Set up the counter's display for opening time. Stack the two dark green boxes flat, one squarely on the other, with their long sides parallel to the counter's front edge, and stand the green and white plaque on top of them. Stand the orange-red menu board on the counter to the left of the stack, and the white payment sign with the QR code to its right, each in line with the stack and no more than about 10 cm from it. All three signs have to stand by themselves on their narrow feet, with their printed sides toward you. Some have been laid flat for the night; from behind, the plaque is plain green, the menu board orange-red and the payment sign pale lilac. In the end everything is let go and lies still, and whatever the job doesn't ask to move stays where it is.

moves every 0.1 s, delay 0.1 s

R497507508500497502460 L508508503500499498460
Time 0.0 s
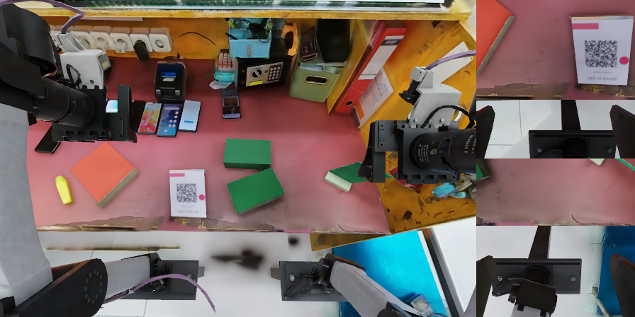C563 R572596292500588548600500500087 L434596313501588547600500499087

R494514516499494503460 L517515506499498496460
R483529526497489507460 L532531502496496493460
R472540532495483511460 L543539497495495490460
R461549531493479514460 L550547489493493489461
R456552529494478515480 L552549486494491489481
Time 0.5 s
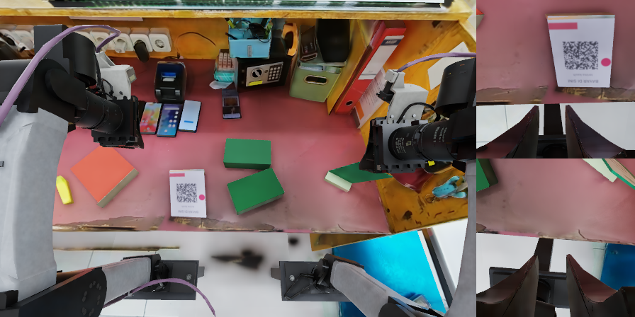C563 R569605301491589545599505509010 L445608314507591541600493499009

R453552527496477515500 L553551484494489488500
R453551525497478515500 L553551484495488488500
R453552521498478514500 L552552482496488487500
R453554517499479514500 L551552479496488487500
R459556510499481514500 L551551475496487486500
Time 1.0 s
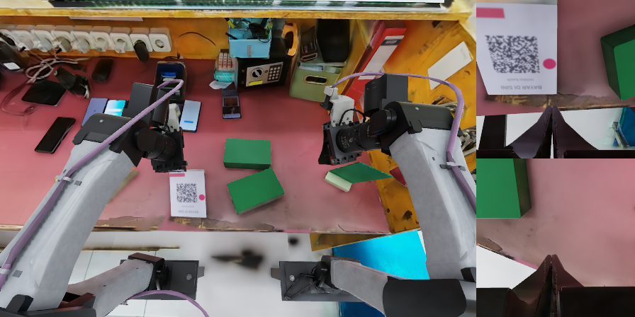C563 R553628314468587536592520534000 L467632309517592535598479507000

R464557505498483514500 L552550474497487486500
R472554499498487513500 L546545473497487486500
R476550495499488513500 L540541472497488486500
R482540492499491510500 L526533479498489489500
R485533493499493508500 L516528485498491493500
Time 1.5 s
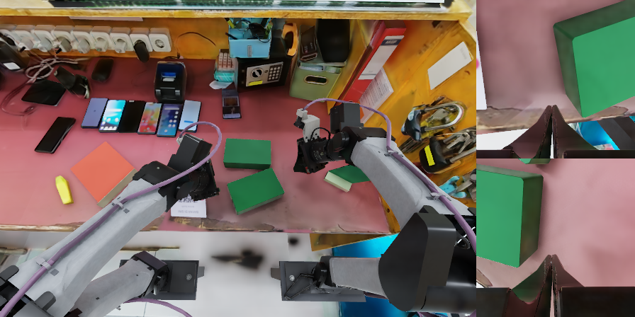C563 R544652318452582530582531548000 L487653299529589535591463517000

R489519495500495506500 L507516492498494496500
R490509495499496505500 L503508496499496498500
R491502496500496504500 L501503498
R492501498500496504500 L501502498
R493502498500497504500 L501503498
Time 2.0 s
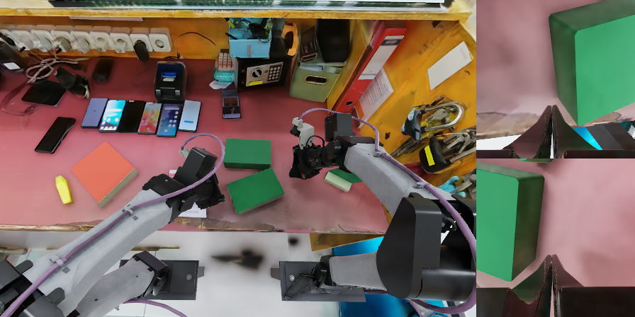C563 R543658317448581528580534550000 L489658297531588536588459523000

R493501498500497504500 L501502498
R494501498500497503500 L500502498
R496501498
R497501498
hold
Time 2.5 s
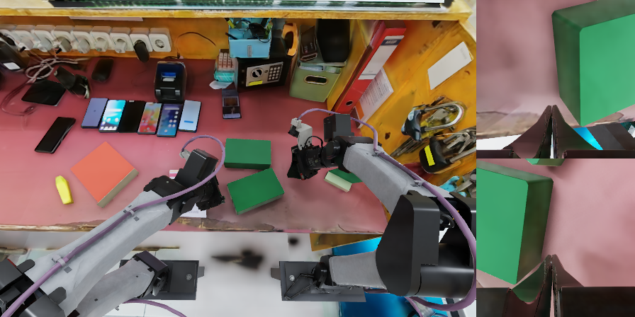C563 R541658316445579527577536552000 L489659296531588535588459524000

L500498501
hold
hold
hold
hold
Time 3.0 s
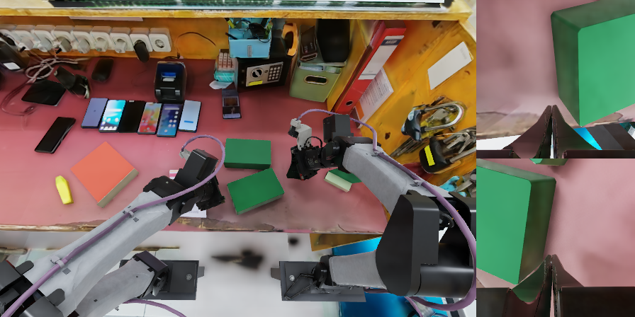C563 R541658316445579526577537552000 L489659296531588536588459524000

hold
R499508502501501500500 L500508502
R498516502 L499517504501501500500
R497519499 L498522501
R497517496 L497524498497501502500
R491508495 L504515500497501502500
R486502493 L512507504
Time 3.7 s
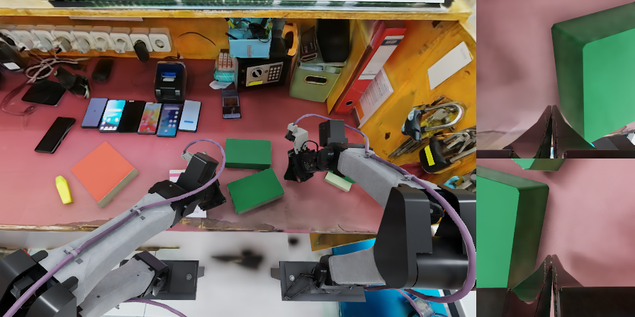C563 R539664317444578527576536554000 L490663298533587538588457522000

R482499492 L518502506
R483496493500503499500 L522497512
R489494497501504498500 L520493515
R494494499501505498500 L514495513
R497495497500508500500 L510494513501502498500
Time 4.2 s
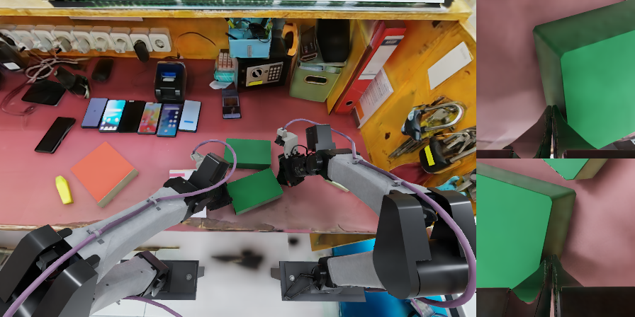C563 R533665314445579526576535554000 L494666298530589535589461522000

R499494495500510501500 L509493515501507498500
R501494490499516502500 L508491519502514497500
R501494487499520502500 L507491522502519497500
R500494485498523503500 L508490523501524496500
R499494485498525503500 L509490522501527496500
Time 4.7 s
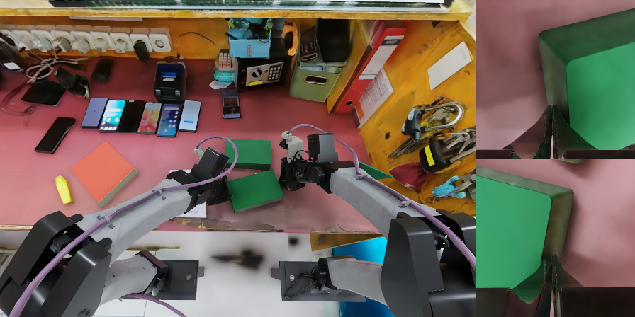C563 R534666311451579536584533543000 L494667301531590531592463513000

R500494487498524503500 L509489520502526495500
R501494489498523504500 L508489518502524494500
R501494495498516503500 L509489513502518494500
R500494500499511503500 L510491510501512494500
R499495502500506502500 L510492506500507494500
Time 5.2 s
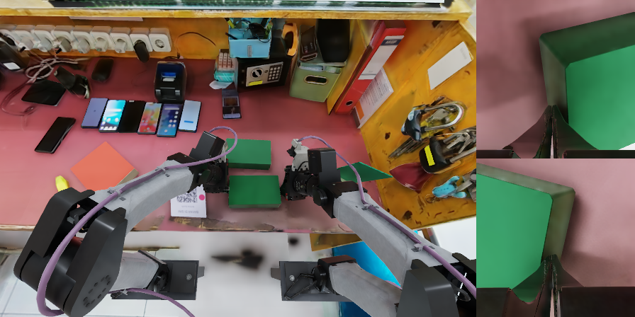C563 R535665306460579545591534521000 L493667306538590523593464490000

R499495502501504501500 L509493506499504495500
R499495502501503501500 L509493505499503495500
R499495502501503501500 L508493506499503495500
R499495502 L508494504499502495500
R498495502 L507495502499502496500
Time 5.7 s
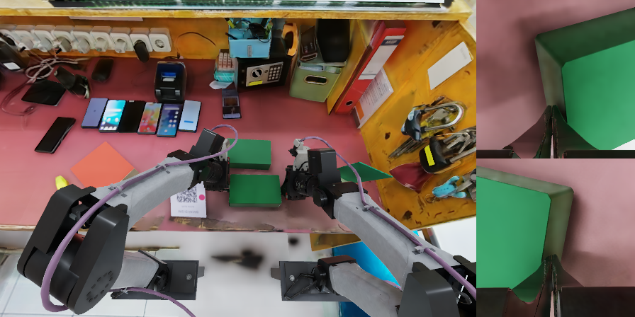C563 R535665306462580547592534517000 L494666308540589522591462486000

R497496501 L505497500499501497500
R497497500 L504498500
R496497500 L503498499
R496498500 L503498499
R496498500 L503498499
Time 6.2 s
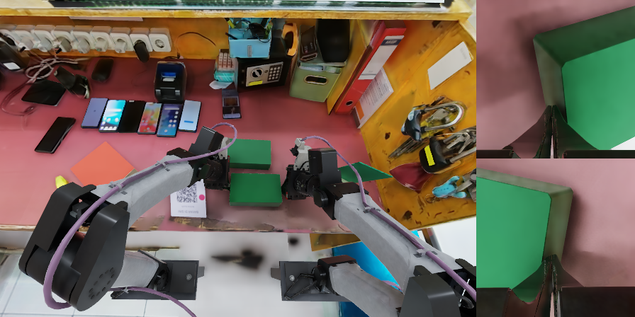C563 R536665306463579548593534515000 L494665308542588521591460486000

R496498500 L503498500
R496498500 L503498499
R497498500 L503498500
R497498500 L502499500
R497498500 L503499500
R497498500 L502499500
R497498500 L502499500
R497498500 L502499500
R497498500 L502499500
R497490500 L504489500
R497481500 L505480501
R495462505503500502500 L503464506502501499500
R493448511506500502500 L501450510504502498500
R490442521507501501500 L498443520507503498500
R488443528507502501500 L496441528509504497500
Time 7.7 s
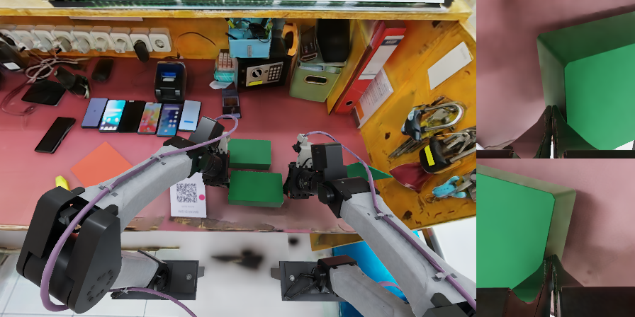C563 R535655305463581546593535514000 L494656308540590517591461488000

R490464540504502501500 L497461539507504497500
R491486549501500501500 L499482544504503497500
R493504553497498500500 L500502546500502498500
R494507555498497501500 L501510541496502498500
R494498556501497502500 L501505539497502498500
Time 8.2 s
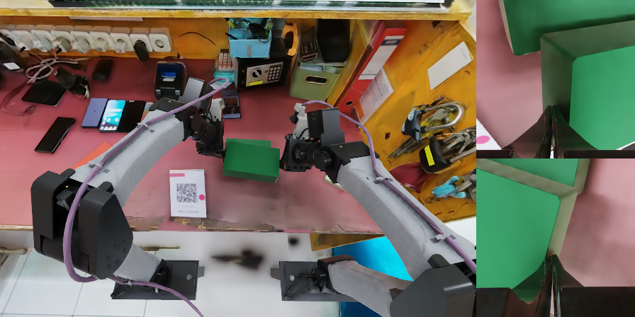C563 R532645321464580547593534513000 L491644329541588524591461487000

R493493556503497502500 L500500538498503498500
R495496545504497501500 L501504527498504499500
R497503533503497501500 L502510517498504499500
R499505518502497500500 L504512503497504499500
R499502512502497500500 L504510496497504500500
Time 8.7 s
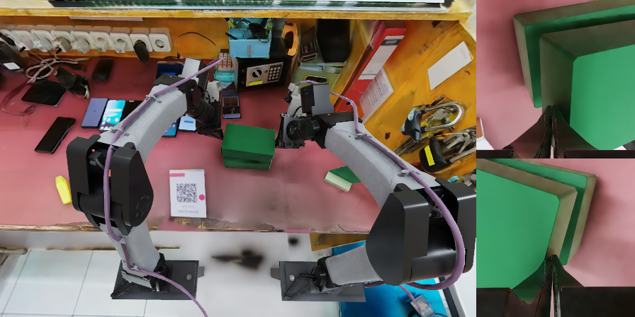C563 R530646338462580547592536514000 L489645344542588524591460488000

R500498509503498500500 L505506493498504500500
R500497509503498500500 L505505493498504500500
R500498509503498500500 L505505493498503500500
R500498509503498500500 L505505493498503500500
R500498508 L504505493498503500500
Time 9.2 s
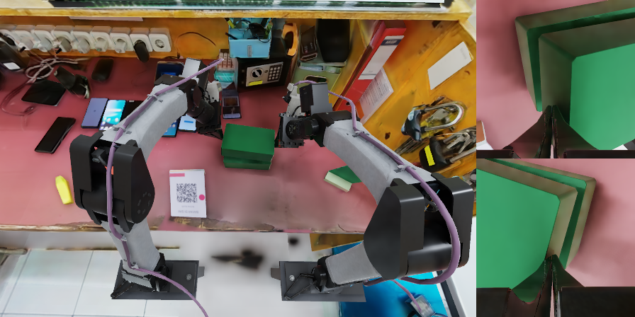C563 R530647339462580546592535515000 L489645345542588524591460488000

R500499504 L504505493498503500500
L504505494
L504505495
L503504495
L502503496
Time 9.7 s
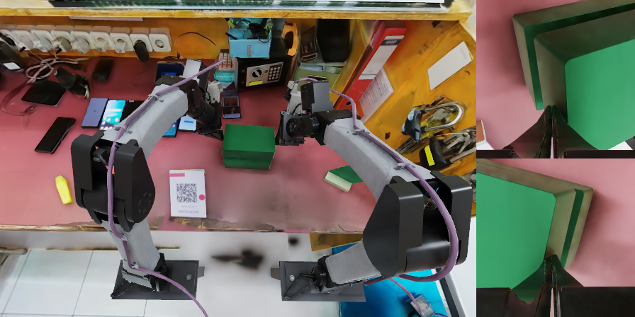C563 R530646341461579548592535517000 L489646344543588522590460486000

L502503496
L502503496
L502503497
L502503496
L502503497
L501503497
L502502497
L502503497
R498501499 L502502497
L501502497
R498507499 L501510497
R498515498 L501517497
R498521495 L501522496
R498527489496501500500 L501523496
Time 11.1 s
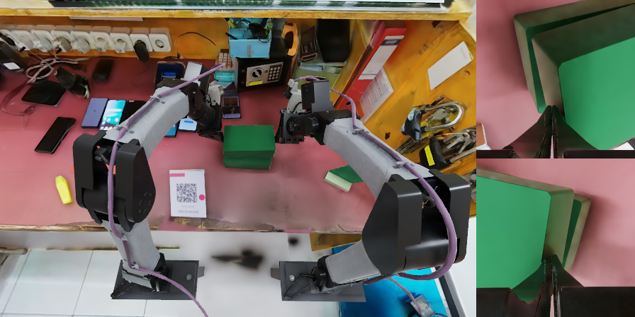C563 R531646343461577551592534518000 L489648344542588522591460486000

R499528486494501500500 L501519496
R499526485494501500500 L501515497
R499519486494501500500 L500507498
R500514486494501500500 L500502498
R501513487494501500500 L498500499
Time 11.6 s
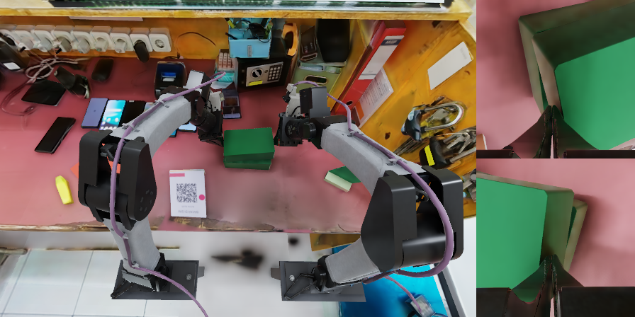C563 R531650343461577551592534519000 L489654343542588521591460486000

R503512487494501500500 L497500499
R507512487494501500500 L493500499
R511512487494501500500 L489501499
R516512487495501500500 L482501500
R521513488495501499500 L475501501
R519513488495502498500 L475501502
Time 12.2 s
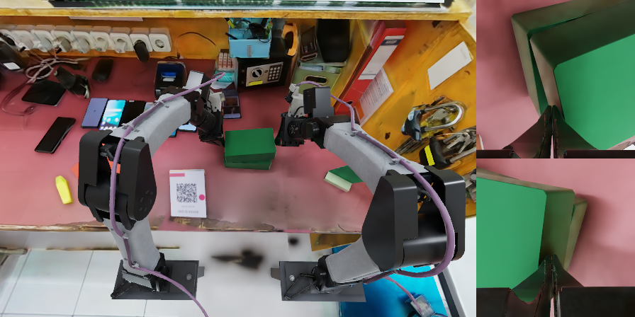C563 R532650343458576550591538519000 L490653342546587519589457484000

R518515488496503496500 L475502503501498504500
R518516489496504494500 L475503504502497506500
R518516489496504493500 L475503504502497506500
R519515491496505493500 L475503505502496506500
R519515491496505493500 L476504505502496506500
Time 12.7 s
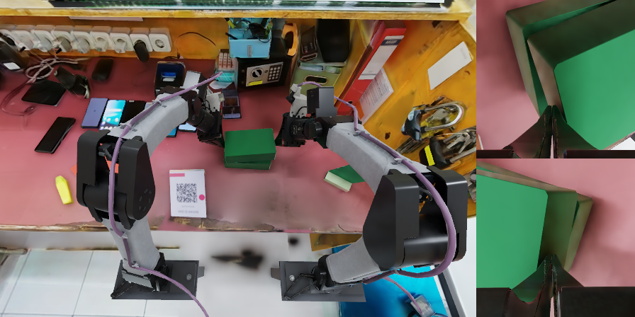C563 R531650342454575549589541521000 L490653342549586518587454483000

R517513493497505493500 L478503505502496506500
R516509496498504493500 L480502505502497507500
R516505499500504493500 L483501505503497506500
R514502502501504494500 L488500504502498506500
R511501503501504495500 L492499502502498504500
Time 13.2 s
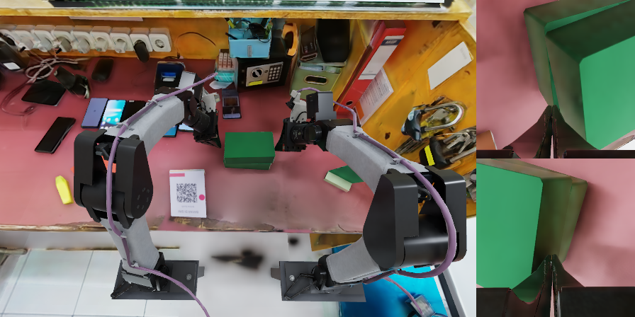C563 R533653339456577546590540519000 L486654342547587518588456484000

R507500503501502497500 L496497502502499503500
R504500502 L498497502
L499498501
hold
hold
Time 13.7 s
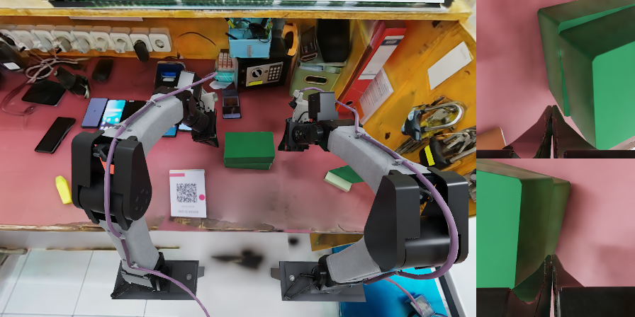C563 R536653339460579547592536517000 L484654343543588520590459485000

hold
R503487499 L498488500500500499540
R506474499 L494477500500499500540
R520455495501501497500 L481478497498490503526
R532438494504502495500 L471483497498481507500
R543431487506503492500 L460497489494471511500
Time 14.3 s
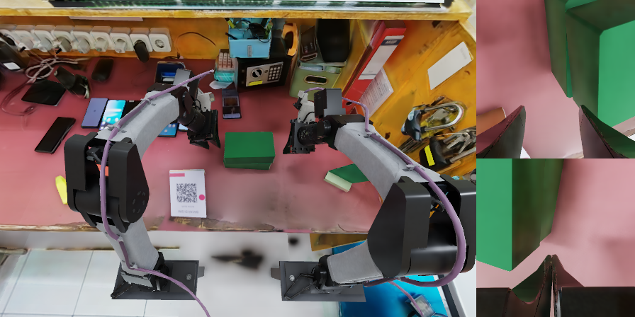C563 R540648333463583541593536512000 L481650340540590519592461490040

R548432482507503489500 L454513480489464514500
R548436476507503487500 L452521474487461515500
R548438474508503486500 L452521474488460515500
R548439472509504485500 L451517474491459516500
R548439470509504484500 L450515473493459517500
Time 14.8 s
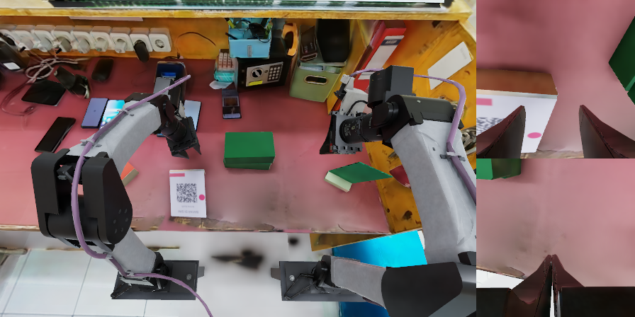C563 R559622318477587544597523505000 L463653332516597520592478532040

R544444469509504483500 L453515474494461517500
R540448470509504483500 L456514476495463516500
R530461473507503485500 L469517484497472512500
R522470478504502488500 L479520490498481509500
R512483489502500493500 L489516496499489506500
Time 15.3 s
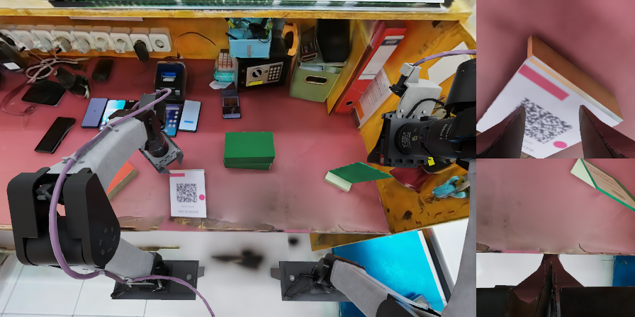C563 R574602302497585552600504499000 L448658322491598515573496568040

R508491499501500496500 L493510498499493504500
R505496504 L495507499499495502500
R503496505 L496506500499496502500
R503496505 L497506500499497501500
R502496505 L497506500499497501500
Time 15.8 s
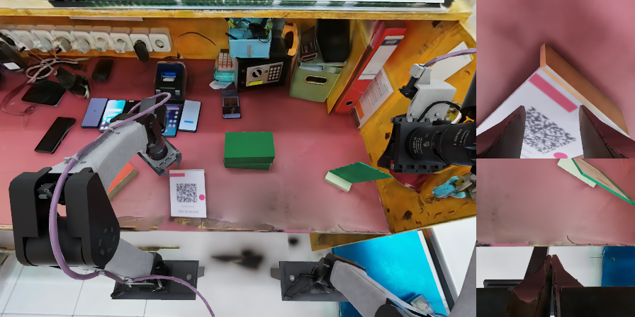C563 R576599299501585553600500499000 L446659322487598515569498572040

R502498504 L498506499
R501500503 L499506498
R501500502 L499505499
L500504499
L500504499
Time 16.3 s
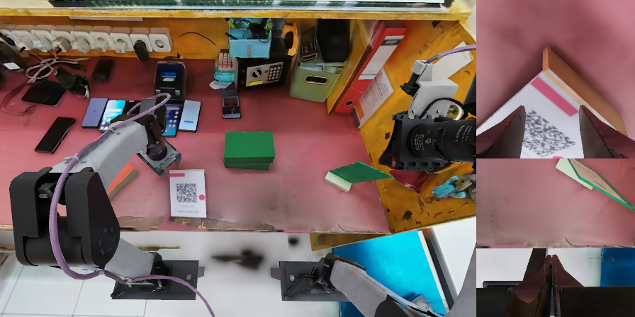C563 R576599300501585553600500499000 L446660322486598515567499574040

L500503500
hold
hold
hold
hold
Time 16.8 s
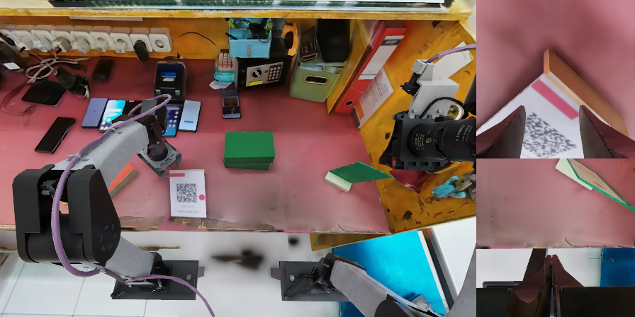C563 R576599300501585553600500498000 L446661322486598514567499574040

L500499500500501500539
L500499500500501500539
L500499500500501500521
hold
hold
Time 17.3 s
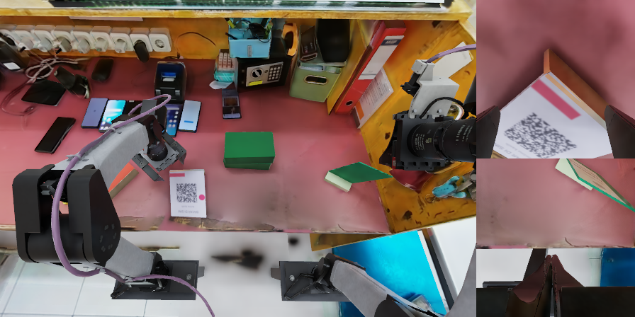C563 R576599300501585553600500498000 L446661322486598514567499574079

hold
L500509499
L500519498
L500526495499499500500
L500526492
L503519493
L505513494
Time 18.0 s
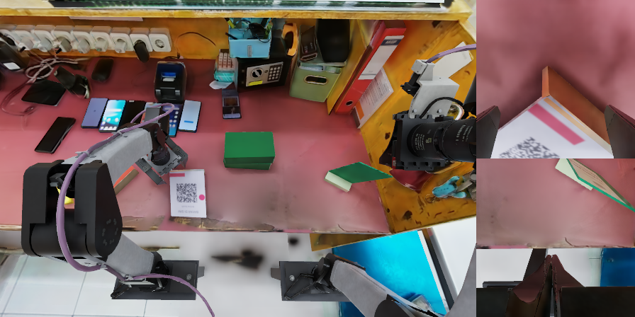C563 R576599300501585553600500498000 L445668321486598514568499574079

L509507494
L512504493
L518502491
L522501490
L528499488
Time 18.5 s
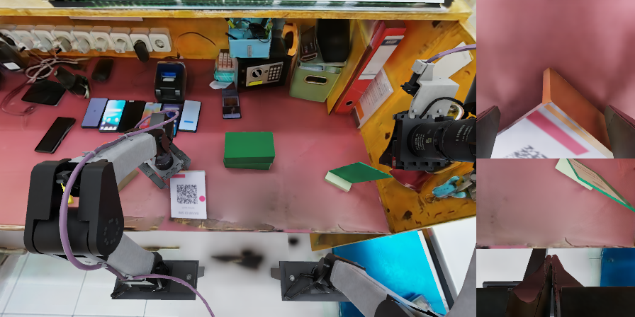C563 R576599300501585553600500498000 L448672318486598512567500574079

L533496487
L537494485503497500500
L538494483502496499500
L536494483502496499500
L536494484502496499500
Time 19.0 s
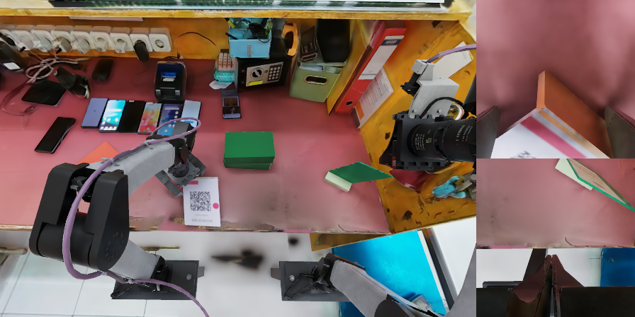C563 R576599300501585553600500498000 L461673313486598512568501573079

L536494483502496499500
L536494482502495500500
L536494482503495500500
L536494483503495499500
L535494483502495499500
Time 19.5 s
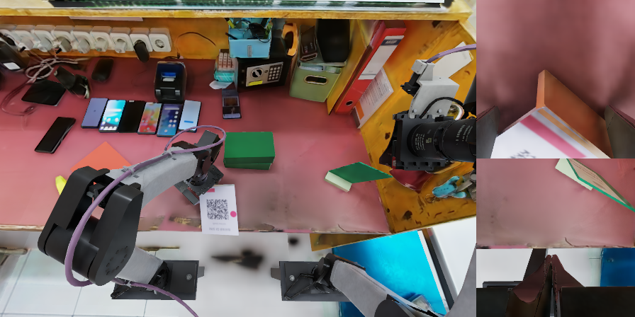C563 R576599300501585553600500498000 L475673306485598512568501574079

L535494482502495499500
L536494484502495499500
L538494486503495499500
L538494489503495498500
L538495490502495498500
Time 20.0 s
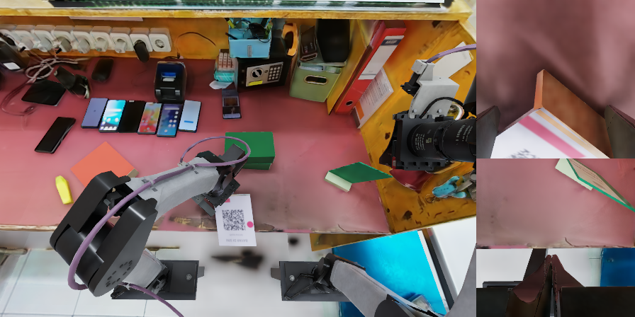C563 R576599300501585553600500498000 L488672297485598512567502575079

L533495492502495499500
L529495493502496499500
L524495495502496498500
L521495496501497499500
L516495497
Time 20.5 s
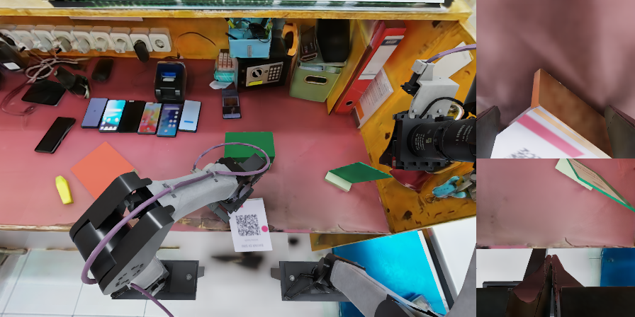C563 R576599300501585553600500498000 L497672293484598512564501576079

L513495499
L509495500
L508496500
L508496500
L508496500
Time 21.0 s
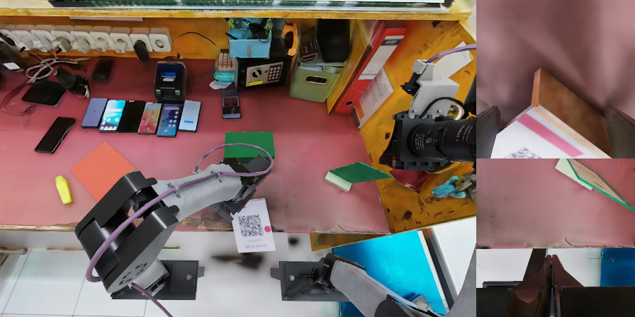C563 R576599300501585553600500498000 L499672293484598512563501577079

L507496500
L504497500
L502499499
hold
hold
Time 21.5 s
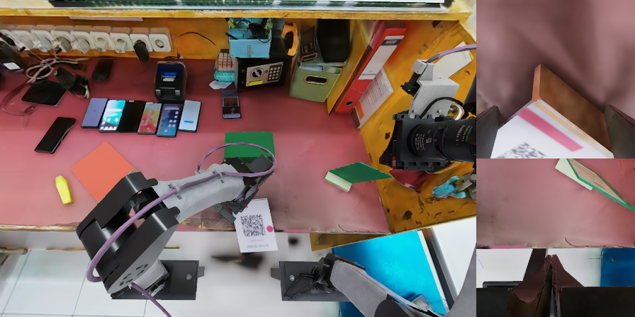C563 R576599300501585553600500498000 L501671293485598513563500578079

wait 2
L493497503
L486494507
L481475509
L478455510
L488446512503502496500
L497447514505503495500
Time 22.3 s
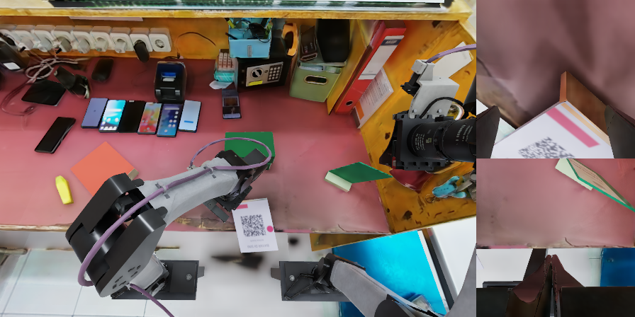C563 R576599300501585553600500498000 L495664293481598509562505578079

L476462515497513497500
L454471518490523499500
L435482520486534498500
L431488518485543495500
L427493515486549493500
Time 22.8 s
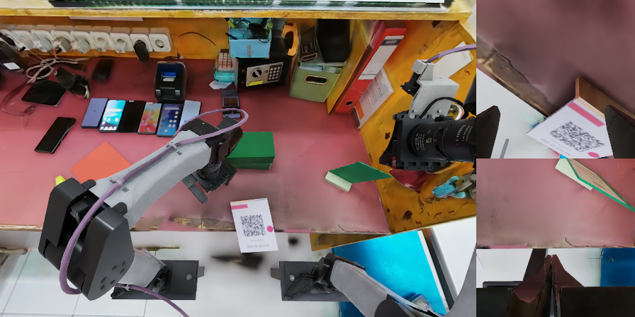C563 R576599300501585553600500498000 L480652301484599502574511566079

L425494515487552491500
L422498513488554490500
L419501512489555489500
L417503508491555488500
L415504506494555487500
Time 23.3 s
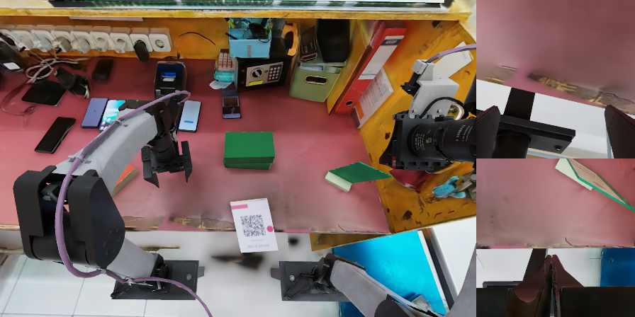C563 R576599300501585553600500498000 L448651308492599492598509519079

L415504506498555486500
L415504506501555486500
L421505506504552487500
L426506504506548488500
L447512503506539491500
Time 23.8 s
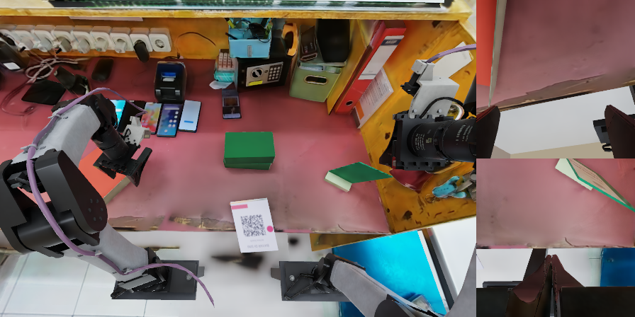C563 R576599300501585553600500498000 L413652310502600491593495464079

L465519502506530493500
L484516503504520495500
L496512500502512495500
L500509496500506496500
L500508496500503496500
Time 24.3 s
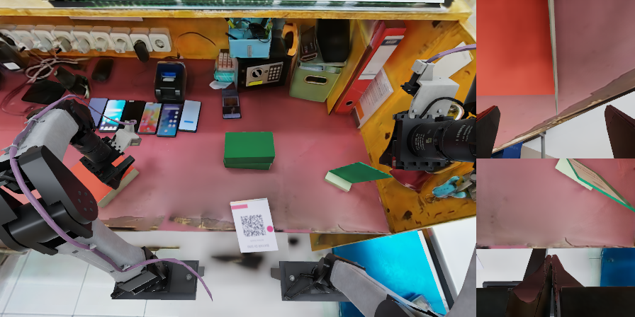C563 R576599300501585553600500498000 L401655311504600494578493438079

L500508495500501496500
L500508495500501497500
L501506496
L501504498
hold
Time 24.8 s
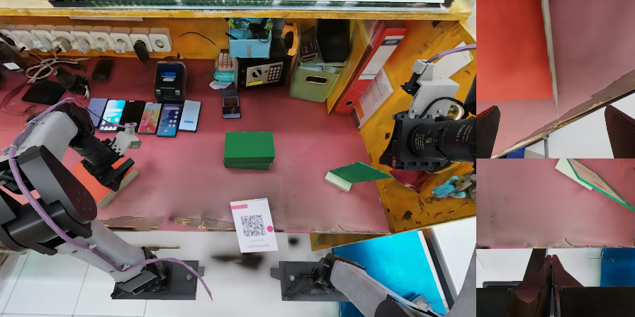C563 R576599300501585553600500498000 L401657310507600494577491436079

hold
hold
hold
hold
L500500500500499500460
L500500500500499500460
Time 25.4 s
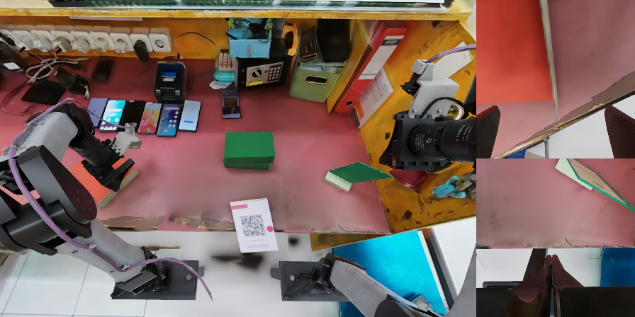C563 R576599300501585553600500498000 L401657310507600494576491436070

L500500500500499500465
L500500500500499500486
L500500500500500500493
hold
hold
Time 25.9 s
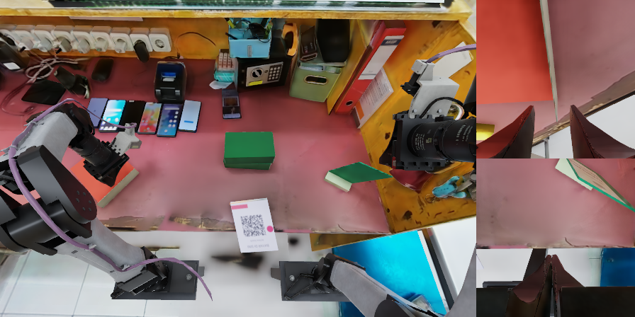C563 R576599300501585553600500498000 L401657310507600494576490436026

hold
L501511499
L503522499
L504526497
L505523497
L504517498
L504513499
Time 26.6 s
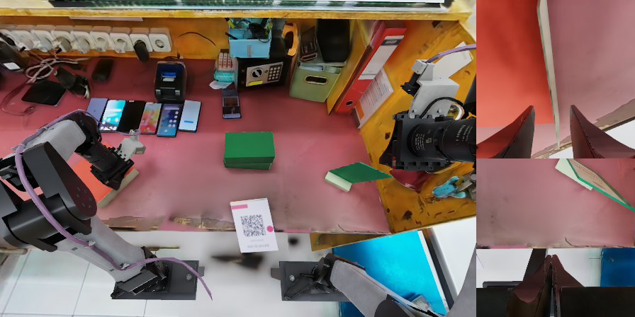C563 R576599300501585553600500498000 L402666310507600495577491436026

L504507500
L504503500
L503501500
L503501500
L503501500
L503501500
L503501500
L502501500
L502501500
